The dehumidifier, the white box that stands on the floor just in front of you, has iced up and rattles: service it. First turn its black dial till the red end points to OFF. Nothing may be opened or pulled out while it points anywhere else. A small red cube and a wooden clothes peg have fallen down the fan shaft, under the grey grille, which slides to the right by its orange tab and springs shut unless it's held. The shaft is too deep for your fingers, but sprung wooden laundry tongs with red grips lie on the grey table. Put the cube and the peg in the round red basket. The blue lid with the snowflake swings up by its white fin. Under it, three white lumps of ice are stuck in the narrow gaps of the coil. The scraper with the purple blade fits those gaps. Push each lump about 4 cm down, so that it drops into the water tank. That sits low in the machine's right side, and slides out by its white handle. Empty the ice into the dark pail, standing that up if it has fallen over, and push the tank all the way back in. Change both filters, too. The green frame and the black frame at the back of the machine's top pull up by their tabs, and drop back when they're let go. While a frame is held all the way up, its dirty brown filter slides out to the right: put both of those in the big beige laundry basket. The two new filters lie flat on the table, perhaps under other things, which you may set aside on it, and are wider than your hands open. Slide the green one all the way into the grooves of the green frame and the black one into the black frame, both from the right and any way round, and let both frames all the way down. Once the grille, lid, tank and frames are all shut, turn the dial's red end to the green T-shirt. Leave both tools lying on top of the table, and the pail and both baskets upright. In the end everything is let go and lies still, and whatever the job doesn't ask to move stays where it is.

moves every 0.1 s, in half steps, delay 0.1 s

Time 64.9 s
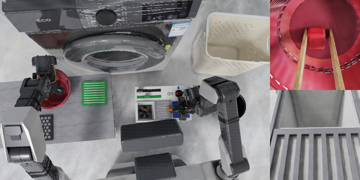C580 R547775271442582498497500600011 L402713294453586521459500409039

L499444504
L499428506
L501400508506498499500
L503382506508498499500
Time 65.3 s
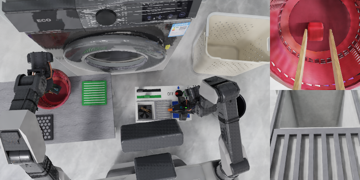C580 R547775271442582498497500600011 L402703294453586519459498409039

L540412499522474487500
L580452488532452472500
L607486479529448465500
L612498478527444463500
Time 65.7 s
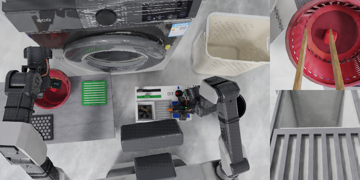C580 R547775271442582498497500600011 L412689292459589521486517402039

L614502476525442463500
L614504474521442462500
L614512474517440464500
L614516474513438463500
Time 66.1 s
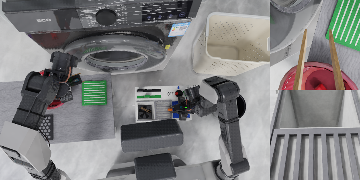C580 R547775271442582498497500600011 L434690287474594522539531414039

L616524473509438465500
L619530471504436466500
L623540469500434468500
L625544470498432467500
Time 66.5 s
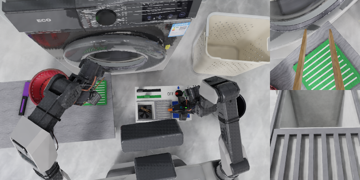C580 R547775271442582498497500600011 L456695282489597519584520450039

L625554470494430469500
L623558467490430470500
L621566467487430476500
L619570469484432480500
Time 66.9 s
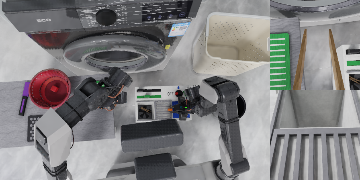C580 R547775271442582498497500600011 L481706276503599513600496504039

L619576469482432482500
L615578468480432483500
L613580470477434487500
L612580472477436491500
